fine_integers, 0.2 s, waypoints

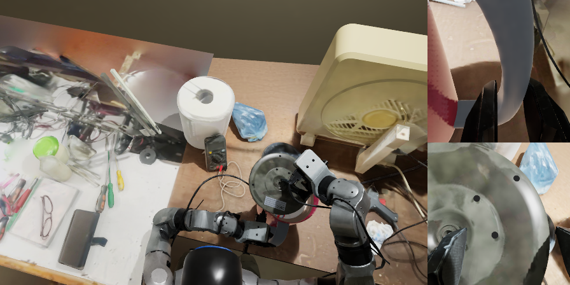R 292 -183 269, 57 47 -68, 73 -67 15, 67. L 139 -159 88, -19 -89 -41, -98 21 0, 16. Camera 41 2 937, 43 3 -90, 5 -100 0
29194,-18343,26936,-24462,-11703,-11579,6673,13878,-15890,8762,13225,-16309,8605,1574

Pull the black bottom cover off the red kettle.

29066,-18287,27438,-24411,-11935,-11835,4954,12790,-16598,8778,12781,-16613,8217,0
